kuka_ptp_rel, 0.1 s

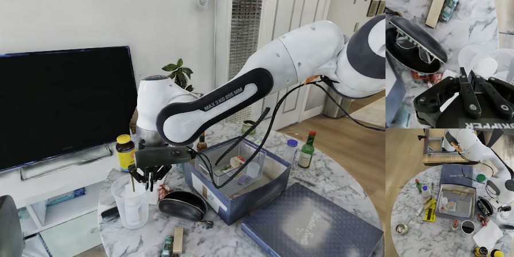R joints 3 63 36 -65 -32 127 59, 711 357 131, 6 15 -99, 38 91 16, 9. Camera 252 595 587, 65 -61 -45, -69 -72 -2

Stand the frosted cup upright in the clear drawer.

PTP_REL {A1 -0.76, A2 -1.97, A3 1.10, A4 -0.20, A5 0.45, A6 -2.01, A7 -0.13}
GRIP(0.0)
